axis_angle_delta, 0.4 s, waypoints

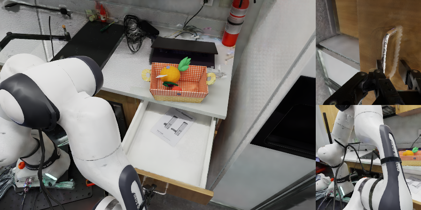R 394 -209 98, 60 55 -58, 31 50 81, 32. Camera 352 -452 985, 15 59 -79, 97 -25 0

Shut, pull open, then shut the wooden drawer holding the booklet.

position: 0.5 0.2 -1.4; rotation: 0.92 -0.23 0.32 1.5; gripper: 2.9
